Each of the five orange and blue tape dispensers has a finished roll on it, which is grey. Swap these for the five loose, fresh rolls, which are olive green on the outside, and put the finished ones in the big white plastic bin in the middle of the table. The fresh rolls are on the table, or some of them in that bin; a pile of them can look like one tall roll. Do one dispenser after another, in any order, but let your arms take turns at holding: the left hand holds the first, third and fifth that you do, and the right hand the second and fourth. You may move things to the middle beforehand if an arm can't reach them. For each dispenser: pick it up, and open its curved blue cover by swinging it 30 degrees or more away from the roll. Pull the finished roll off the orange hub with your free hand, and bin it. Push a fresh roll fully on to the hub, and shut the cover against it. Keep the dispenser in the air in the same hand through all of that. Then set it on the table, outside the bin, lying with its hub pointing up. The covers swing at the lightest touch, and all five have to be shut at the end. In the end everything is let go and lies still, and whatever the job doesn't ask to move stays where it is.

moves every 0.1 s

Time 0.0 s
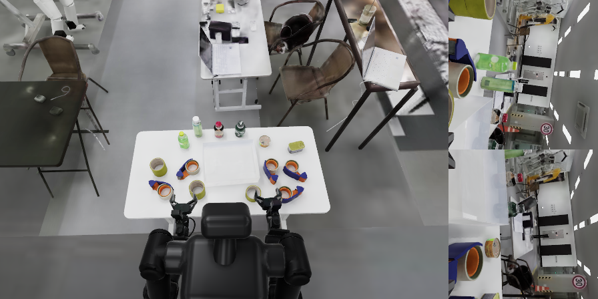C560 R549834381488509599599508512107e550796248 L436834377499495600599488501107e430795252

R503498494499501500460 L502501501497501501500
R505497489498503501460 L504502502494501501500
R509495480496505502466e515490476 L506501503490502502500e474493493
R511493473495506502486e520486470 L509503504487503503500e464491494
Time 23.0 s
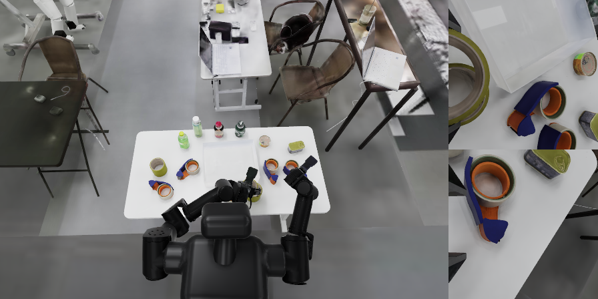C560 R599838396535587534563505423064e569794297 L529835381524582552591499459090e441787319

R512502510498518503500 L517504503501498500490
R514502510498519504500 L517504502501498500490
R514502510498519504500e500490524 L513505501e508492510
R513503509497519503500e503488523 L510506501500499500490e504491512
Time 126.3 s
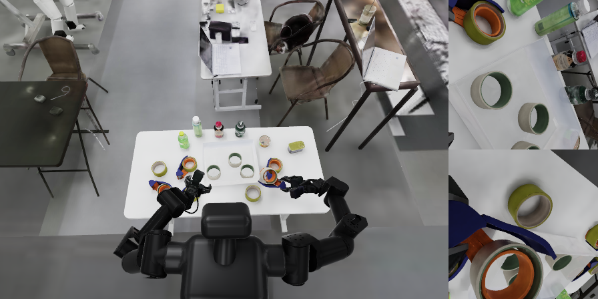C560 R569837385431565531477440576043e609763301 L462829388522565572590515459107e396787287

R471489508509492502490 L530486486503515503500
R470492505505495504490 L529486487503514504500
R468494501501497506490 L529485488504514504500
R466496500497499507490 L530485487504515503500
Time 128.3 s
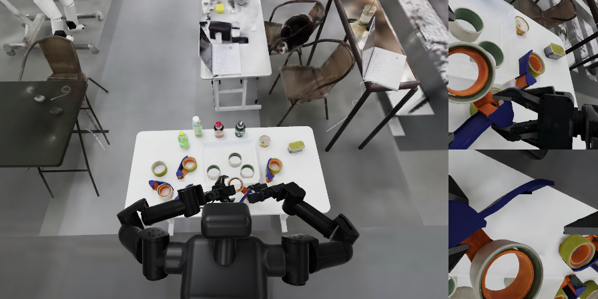C560 R525838371444580522474458587043e609768294 L504821375562562547527540412107e395775314

R492499494499501498490e496506497 L504504504501503500500
R492499494499501498490 L503506503500503501500
R493498495500501498490 L503505504501503501500
R494498496 L503502502
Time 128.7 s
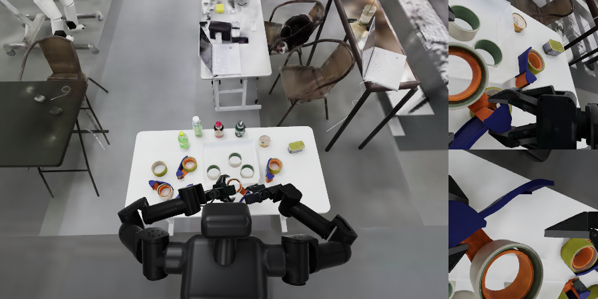C560 R523838370447582523474459588043e608770294 L505823376563563546523541412107e395774315

R496499497 L502500501
R498499498 L502499500
R498499498
R498499498
R498499498
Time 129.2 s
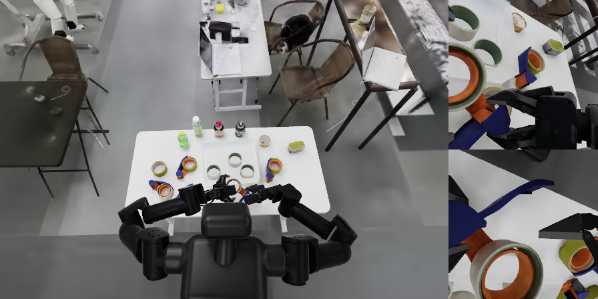C560 R523838369447582523474459588043e608770294 L505823376563562546523541412107e396774316

hold
hold
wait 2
L502504503
L504509506500501501500
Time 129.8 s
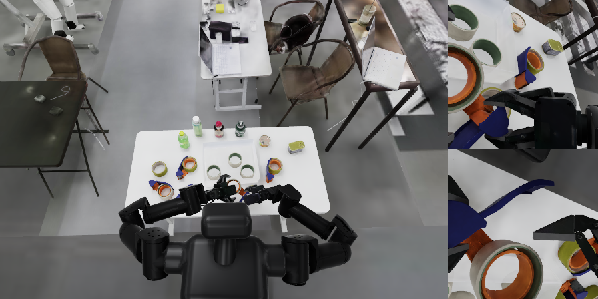C560 R522838369447582523474459588043e608770294 L506824377564563545522541412107e396774316

L506514507
L508515509500502502500
L506512506
L503506505
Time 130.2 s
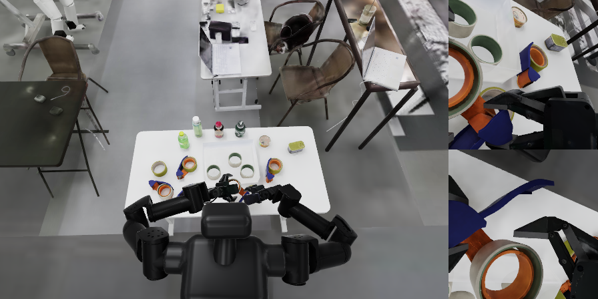C560 R522838369447582523474459588043e608770294 L508829380563564544520542411107e400775318

L501503502501500500460
L500501500500500500460
L500500499500500500460
L500500500500500500460
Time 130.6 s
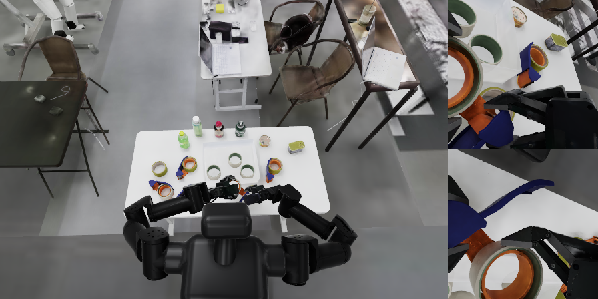C560 R522838369447582523474459588043e608770294 L509830380563564544520542411087e400775318

L500500500500499500460
L500500500500499500460
L500495497
L500490495
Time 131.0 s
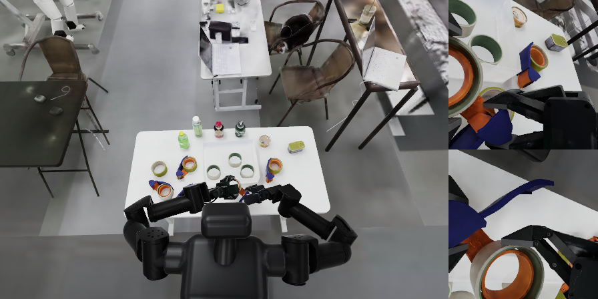C560 R522838369447582523474459588043e608770293 L509828379563564544520542411087e400775318

L500481492
L499476490
L499471491
L498469494500498499490
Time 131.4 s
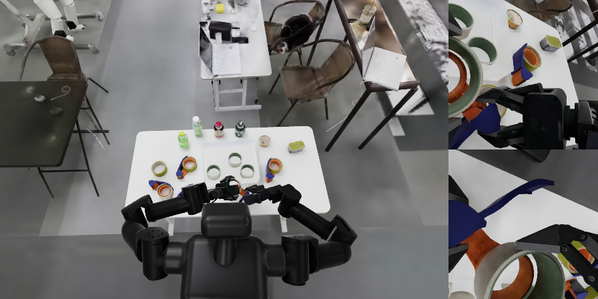C560 R522838369447582522474459588044e608770293 L509821375563564544520541411087e398774318

L496469505499495498490
L496470512499493497490
L495472519498491496490
L495474520497490496490
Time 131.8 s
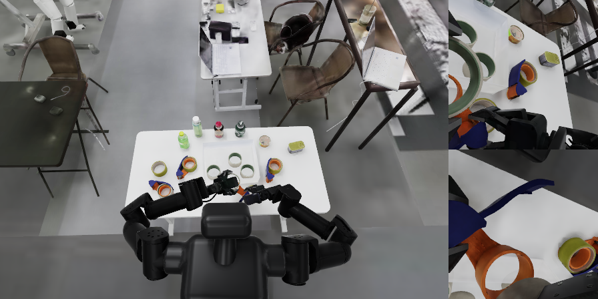C560 R522838369447582522474459588044e608770293 L506808380560564549532537413087e400774319

L492480526498489496490
L493484528498490496490
L490493531497489497490
L490496533497489496490
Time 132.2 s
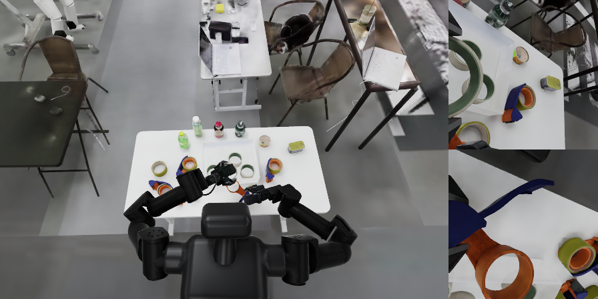C560 R522838369447582522474459588044e608770293 L502803392555562555546532417087e404776321

L489500532496489496490
L489500533496489497490
L489500533497489497490
L490498534497490496490
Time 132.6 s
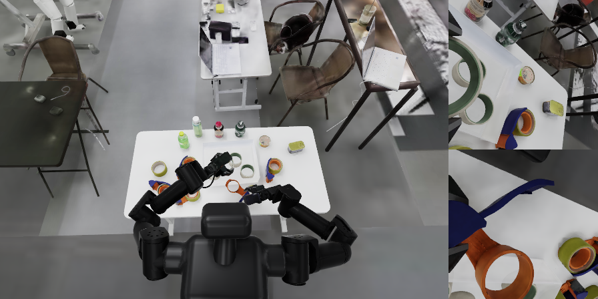C560 R522838369447582522474459588044e608770293 L497804405549563560560526424087e409778323

L489499533497490496490
L489498534497489496490
L490498534497489497490
L490498534497489497490
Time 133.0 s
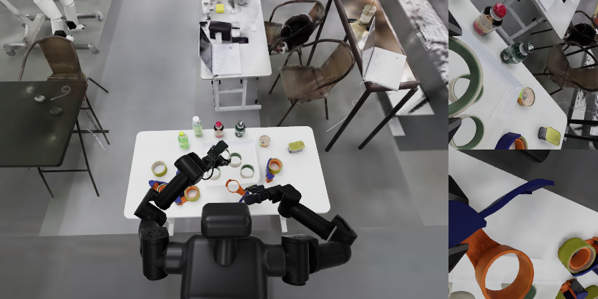C560 R522838369447582522474459588044e608770293 L493804417544564564570520432087e414778325

L490499533497489496490
L490500532497490496490
L492506528497490496490
L493512525497489497490
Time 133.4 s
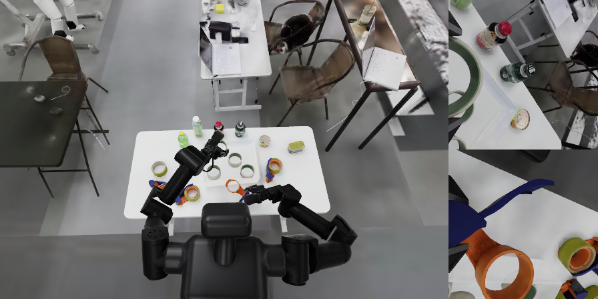C560 R522838369447582522474459588044e608770293 L488806431536564567582513444087e422777329

L495522518496489497490
L496527514496490496490
L496532511496490496490
L496535510496489497490e511502500
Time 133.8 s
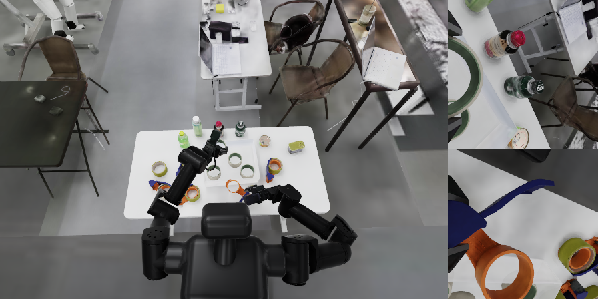C560 R522838369447582522474459588044e608770293 L486817437529566570590506457087e429779329

L497535509496490497490e510499502
L495534510496491498490
L498532509497492498490
L499532507498494498490
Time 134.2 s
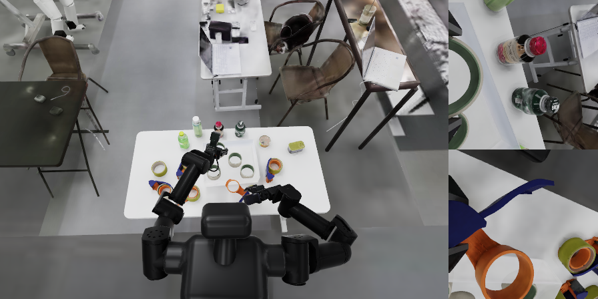C560 R522838369447582522474459588043e608770293 L484829441523568570594502467087e433779330

L499533503498496499490
L500530500e502496504
L502521499e499495505
L496516502
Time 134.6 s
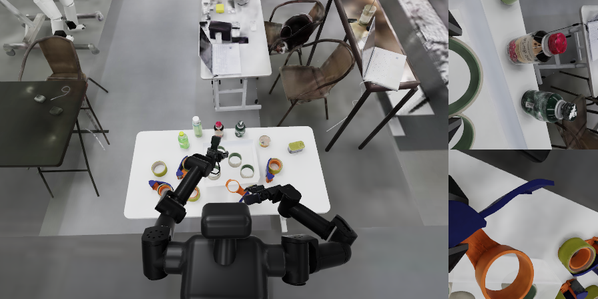C560 R522838369447582522474459588043e608770293 L484841442522568570596500471087e436778331

L497515501
L500514499
L501511499
L501509500
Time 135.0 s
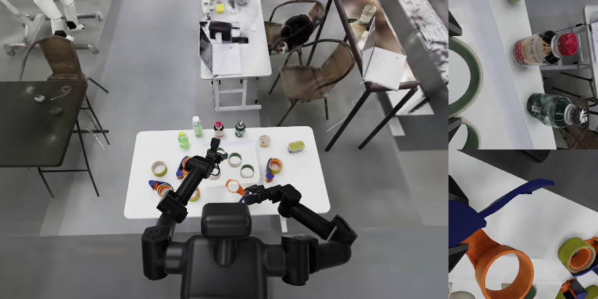C560 R522838369447582522474459588043e608770293 L484846442521568570596500471087e438777331

L501505500e497495505
L501504500e496495505
L496505502
L497505501
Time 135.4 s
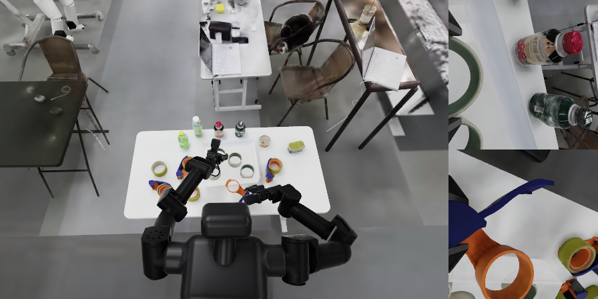C560 R522838369447582522474459588043e608770293 L484849442521569570596500471087e438776333

L499505500500500500514
L501504500500500499512
L500504500500500500510
hold
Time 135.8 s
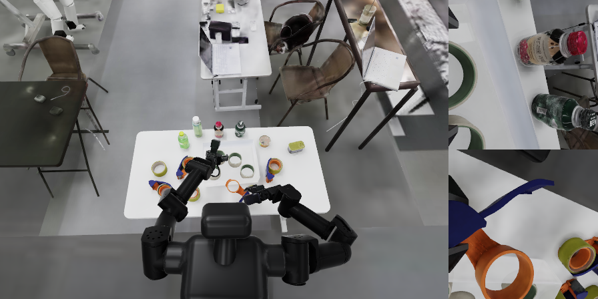C560 R522838369447582522474459588043e608770293 L484850442521568570596500471098e438776333

hold
hold
hold
L500494498
L499488496
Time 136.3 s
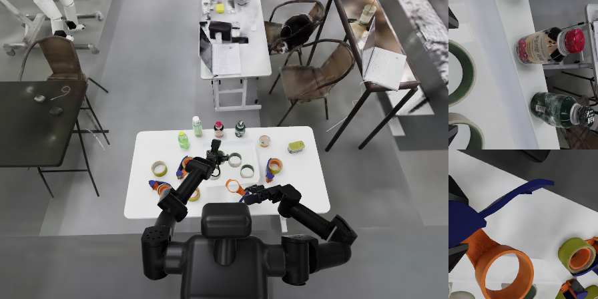C560 R522838369447582522474459588043e608770293 L484848441522568570595500470098e437776332

L494481493500500500509
L490479490500499500509
L483479491500499500507
L477483490e468500495
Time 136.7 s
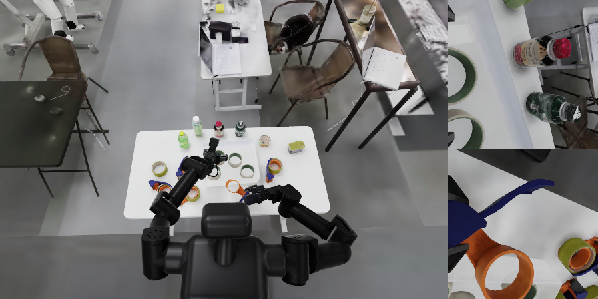C560 R522838369447582522474459588043e608770293 L481839438522568570596499471107e428778329

L468487493498499500500e466497496
L463492494
L463494496499499501500
L463498494498498501500
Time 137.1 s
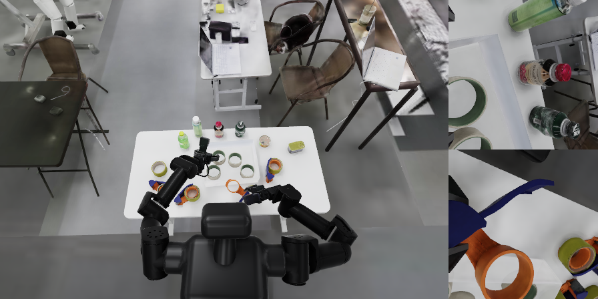C560 R522838369447582522474459588043e608770293 L468836435521570568596499472107e416777327

L462499494497498501500
L462500495
L461500495498499501500
L462501494
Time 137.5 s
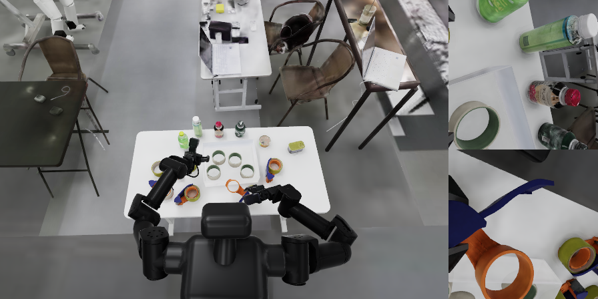C560 R522838369447582522474459588043e608770293 L454836433519573566596499473107e407776324

L462500495498498501500
L462501494498498501500
L462501494498499501500
L462501494
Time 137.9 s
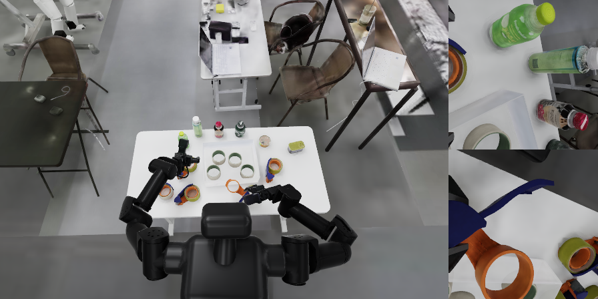C560 R522838369447582522474459588043e608770293 L439836430518574564597499474107e399773320

L462500494498498501500
L462500494498498501500
L462500494498499501500
L462501494498499501500
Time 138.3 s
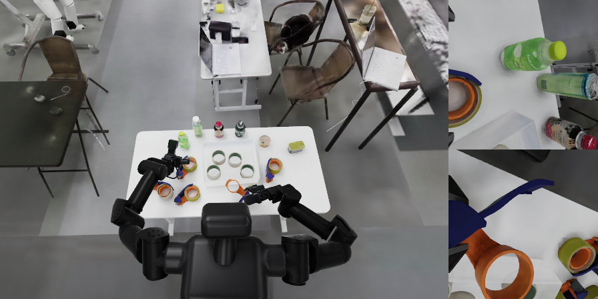C560 R522838369447582522474459588043e608770293 L425836428517576562597499475107e393770317

L461501494498498501500
L461501494497498501500
L462502494498499501500
L462502495498499502500
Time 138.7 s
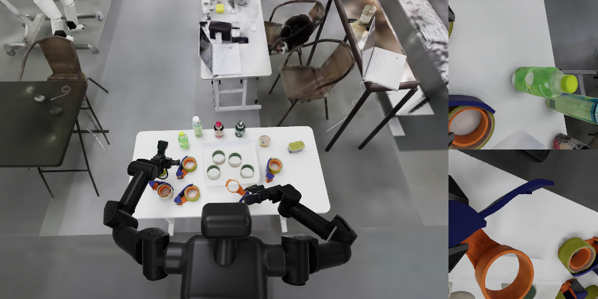C560 R522838369447582522474459588043e608770293 L411836425516578560597499476107e387767315

L465509495498498502500
L468515495498498501500
L473520495498499501500
L476522495497499501500
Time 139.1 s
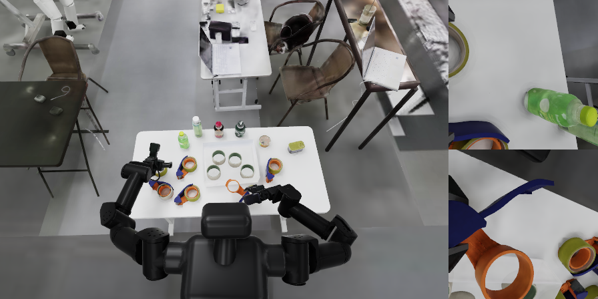C560 R522838369447582523474459588043e608770293 L399842423514580558597500478107e386766314

L484517496
L489513498e505506500
L491512498499499501500
L492513497
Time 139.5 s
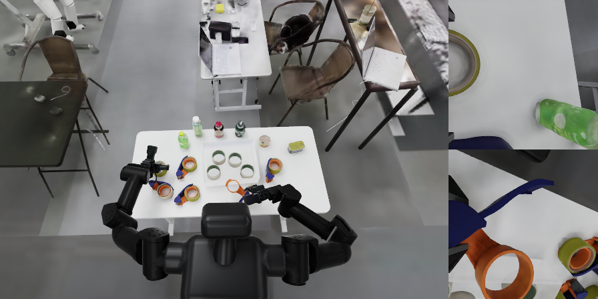C560 R522838369447582523474459588043e608770293 L395847422513581557598500478107e387767314

L493509499
L494507499
L497504499
L497504499
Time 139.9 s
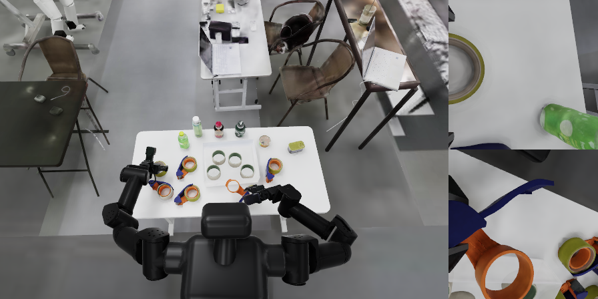C560 R522838369447582523474459588043e608770293 L393850422512581557598500479107e388768315

L496505499
L495507499
L495506499499499500500
L497504499
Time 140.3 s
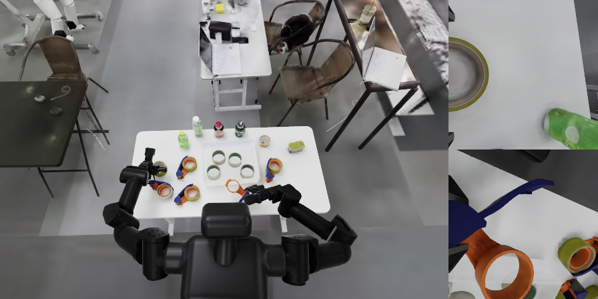C560 R522838369447582523474459588043e608770293 L391852422512582556598500479107e389768315

hold
hold
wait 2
L500508502
L501515504
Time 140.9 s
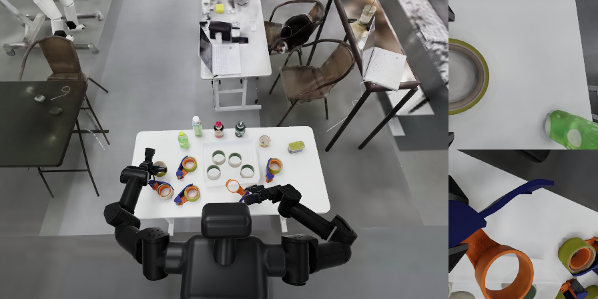C560 R522838369447582523474459588043e608770293 L390854422512582556598500480107e391769317

L502522505
L502525507
L502519505
L503511504
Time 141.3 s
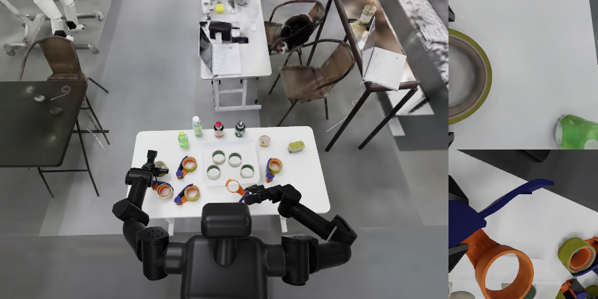C560 R522838369447582523474459588043e608770293 L391863424512582556598500479107e398771322

L501504503500500500460
L501501501500500500460
L500499501500500500460
L500500500500500500460
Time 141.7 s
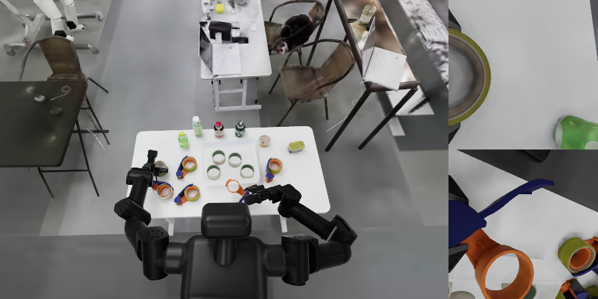C560 R522838369447582523474459588043e608770293 L391864424512582556598500479090e399771323

L500500500500500500460
L500500500500500500460
L500494500
L501487501
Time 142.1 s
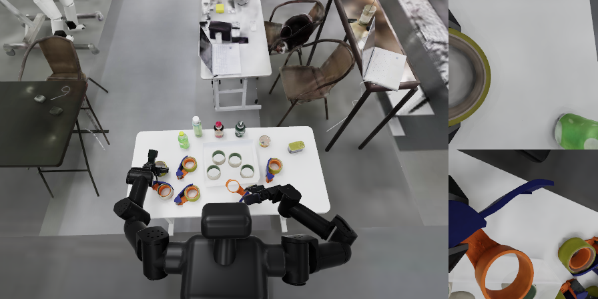C560 R522838369447582523474459588043e608770293 L392862424512582556598500479090e398770322

L501477502501501500490
L502471502502503500490
L504467504503504501490
L506467505503505501490
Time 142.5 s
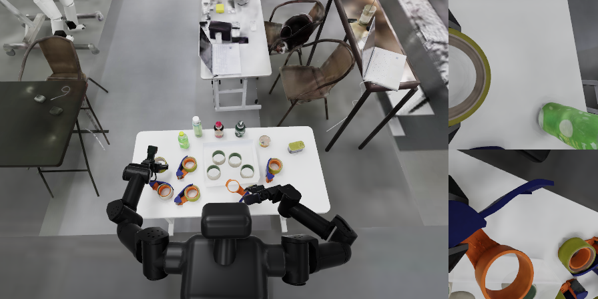C560 R522838369447582523474459588043e608770293 L394851426514581557597501475090e391767319

L509466506503506501490
L509465506503505501490
L509463508504505501490
L509463509504506501490
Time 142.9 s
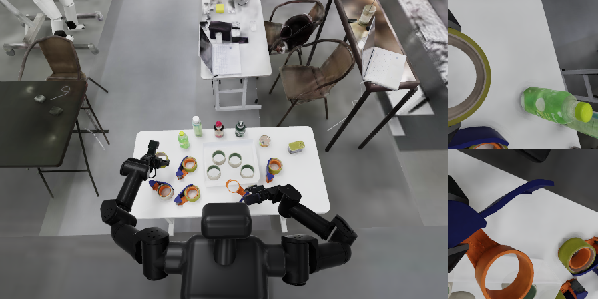C560 R522838369447582523474459588043e608770293 L399838428518579559594503467090e387763317

L509464508504506501490
L509463508504505501490
L510464507504505500490
L510463508504506500490
